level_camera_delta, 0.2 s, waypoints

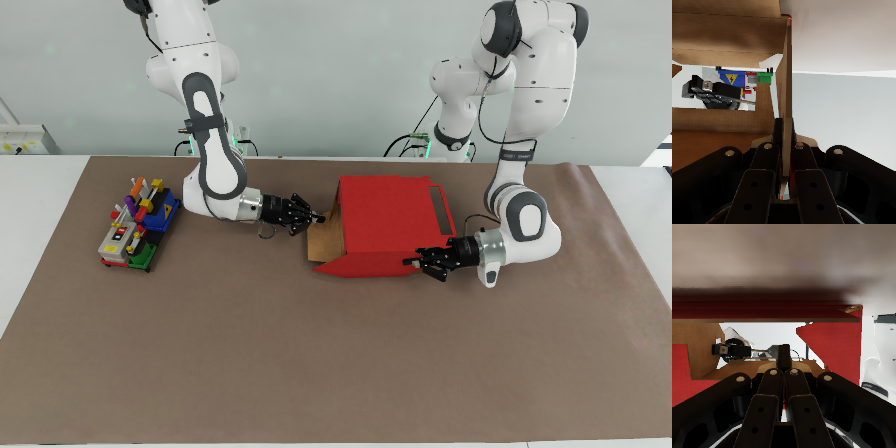R -5 838 642, 94 33 5, -6 0 100, 0. L 208 813 505, -98 20 -8, 9 5 -100, 4. Camera 891, 3 80 60, 100 -4 0

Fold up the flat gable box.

R493485466501499497499 L499503502498498499496
